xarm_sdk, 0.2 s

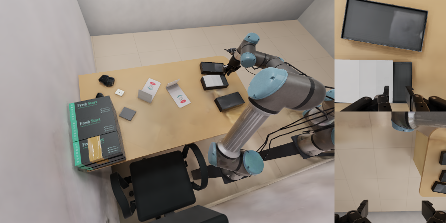R 262 -358 578, 49 0 -87, 0 100 0, 88. L 611 121 114, 0 0 -100, -4 -100 0, 30. Camera 30 834 949, 39 -22 -89, -25 -96 12
right.set_servo_cartesian([261.7, -358.4, 578.3, 180.0, 29.2, 179.7])
right.set_gripper_position(850)
left.set_servo_cartesian([610.7, 120.9, 113.5, -179.9, -0.1, -2.2])
left.set_gripper_position(295)

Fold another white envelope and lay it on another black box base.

left.set_servo_cartesian([610.0, 121.2, 187.6, -180.0, -0.2, -2.2])
left.set_gripper_position(290)
